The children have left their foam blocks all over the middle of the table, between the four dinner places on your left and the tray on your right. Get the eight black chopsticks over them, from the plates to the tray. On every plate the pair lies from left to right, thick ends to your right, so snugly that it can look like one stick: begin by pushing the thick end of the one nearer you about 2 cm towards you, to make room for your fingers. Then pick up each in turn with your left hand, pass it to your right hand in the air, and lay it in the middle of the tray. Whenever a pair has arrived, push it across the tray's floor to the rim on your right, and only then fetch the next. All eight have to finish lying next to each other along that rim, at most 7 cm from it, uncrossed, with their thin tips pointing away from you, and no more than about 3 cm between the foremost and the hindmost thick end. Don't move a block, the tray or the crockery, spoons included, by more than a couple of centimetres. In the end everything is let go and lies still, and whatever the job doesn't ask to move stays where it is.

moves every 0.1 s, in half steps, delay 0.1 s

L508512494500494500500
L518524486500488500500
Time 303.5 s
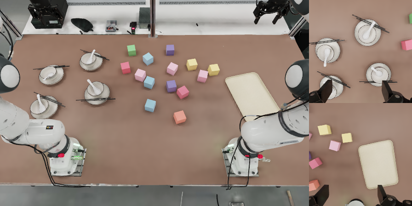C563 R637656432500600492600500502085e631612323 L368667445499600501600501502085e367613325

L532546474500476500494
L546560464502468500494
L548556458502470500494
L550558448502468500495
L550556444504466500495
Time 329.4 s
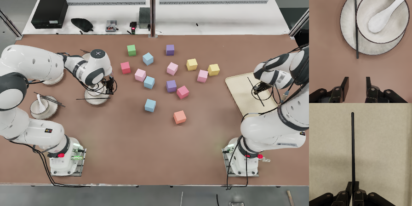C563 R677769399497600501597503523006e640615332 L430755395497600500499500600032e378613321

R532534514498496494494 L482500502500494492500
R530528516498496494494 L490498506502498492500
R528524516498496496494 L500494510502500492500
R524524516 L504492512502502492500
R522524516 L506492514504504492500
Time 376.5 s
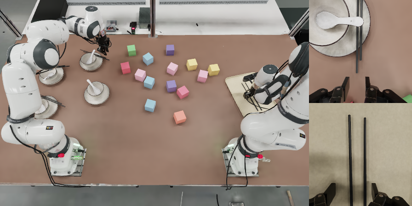C563 R675781398520598505595479524066e646620342 L411758481500600500536500593029e373648375

R500496494
R498498492
R498500492
R500500492
R502500496
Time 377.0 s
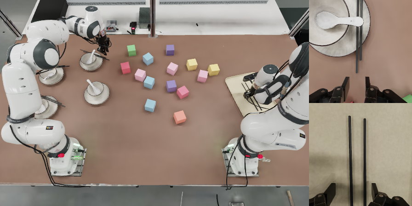C563 R675780398520598506595479524066e646620341 L411758481500600500536500593029e373648375

R502506498
R502512500
R502512500
R500512500
R498512502
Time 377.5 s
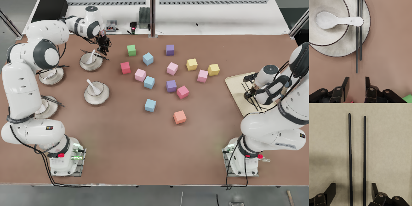C563 R675780397521598505595479524066e646620341 L411758481500600500536500593029e373648375

R496512504
R496512506
R496512506
R496512506
R498512506
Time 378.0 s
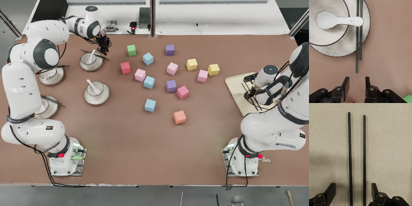C563 R675780397521598505595479524066e646620341 L411758481500600500536500593029e373648375

R498512506
R500510506
R502508506
R504504508
R504502506
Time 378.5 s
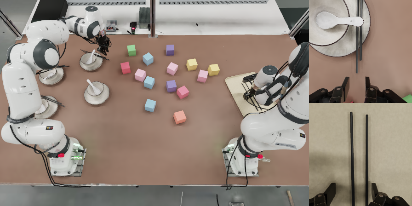C563 R674781397520598505595479524066e646620342 L411758481500600500536500593029e373648375

R502502504
R502502504
R502502504
hold
hold
hold
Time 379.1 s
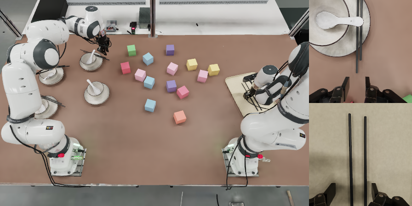C563 R675781398520598505595479524066e646620342 L411758481500600500536500593029e373648375

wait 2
R500488498
R500474498
R498470498
R498466496
R500472492
R504480490
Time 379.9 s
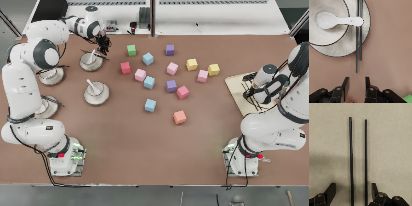C563 R674781399519598506595480524066e646621343 L411758481500600500536500593029e373648375

R506484488
R506486488
R506486488
R506486488
R506486488
R506486488
R506486488
R504486490
R500486492
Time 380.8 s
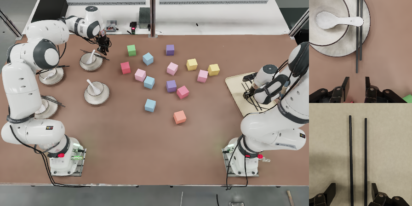C563 R675781398520598505595480524066e646620342 L411758481500600500536500593029e373648375

R498486494
R494488496
R494492498
R496496500
hold
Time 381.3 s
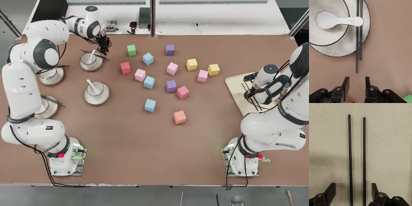C563 R675779398521598505595479524066e645619340 L411758481500600500536500593029e373648375

hold
hold
R500504502
R500504502
R500504502
R500504502
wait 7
R500510502
R500516502
R500516502
R500514502
R502512506
R502508508
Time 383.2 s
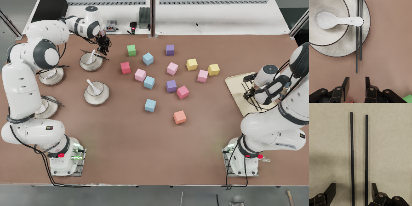C563 R674780396520598504595479524066e646619340 L411758481500600500536500593029e373648375

R504506510
R502506510
R502506508
R502506506
R500504504
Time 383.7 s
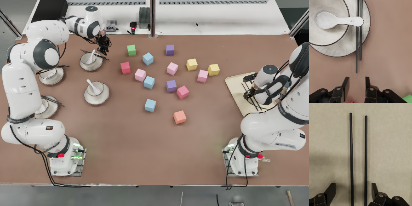C563 R675781397520598505595479524066e646620341 L411758481500600500536500593029e373648375

hold
hold
hold
hold
hold
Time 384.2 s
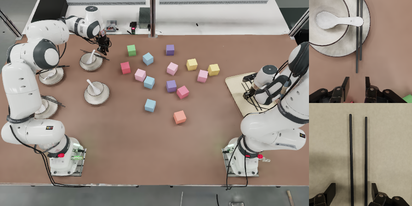C563 R674781398520598505595479524066e646620342 L411758481500600500536500593029e373648375

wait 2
R506500500
R510504502
R510504502
R514506504
R514508504
R512508504
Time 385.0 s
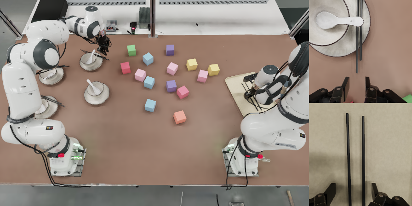C563 R676781398521598505595479523066e646621343 L411758481500600500536500593029e373648375

R514510504
R518514504
R516514502
R518514502
R500500500500500500500
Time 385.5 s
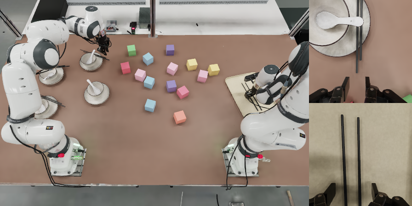C563 R678781399521598506595478523066e647621343 L411758481500600500536500593029e373648375

R500500500
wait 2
R504504500
R508508500498498500500
R510508500
R514508502
R520510502
R500500500500500500500
R500500500
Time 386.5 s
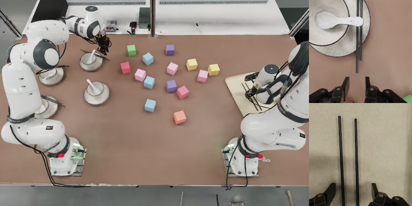C563 R678781400521597506595478523066e647621344 L411758481500600500536500593029e373648375

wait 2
R504502498
R510504500498498500500
R518504500
R524506502498496500500
R532506502
R536506502
R538506504
R500500500500500500500
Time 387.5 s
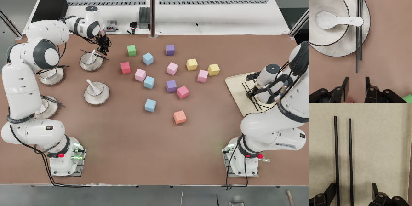C563 R682781401522597506594477523066e648622344 L411758481500600500536500593029e373648375

R500500500
R494500500
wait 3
R506502500
R516502500498500502500
R526504502498500504500
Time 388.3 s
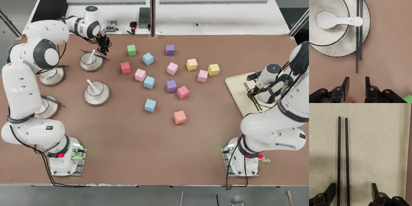C563 R683781401522597507594477523066e648622344 L411758481500600500536500593029e373648375

R536506504496498506500
R540506506496498504500
R542506510
R540506510
R538506512
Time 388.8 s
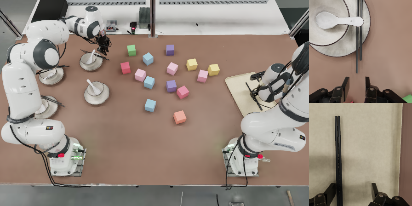C563 R688781401521598506595478523066e651623344 L411758481500600500536500593029e373648375

R538506510
R540506510
R540506510
R540506510
R540506510
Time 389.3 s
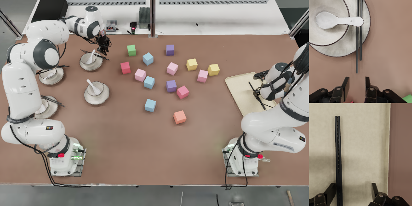C563 R694781403521598506595478523066e654624345 L411758481500600500536500593029e373648375

R540506510
R540506508
R540506508
R540506510
R540506510
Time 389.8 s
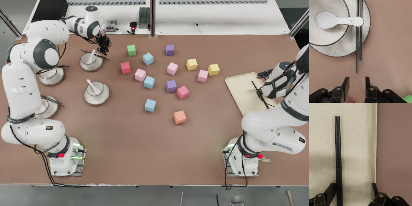C563 R700781405521598506595478523066e656625345 L411758481500600500536500593029e373648375

R540506510
R540506510
R538506510
R534506508
R528506508
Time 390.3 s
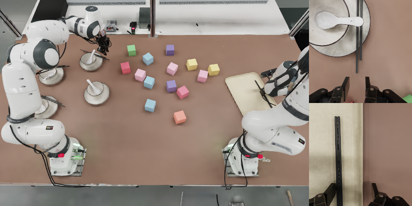C563 R707781406522597506595478523066e659626345 L411758481500600500536500593029e373648375

R526506506
R524504506
R520504504
R522504504
R522502504
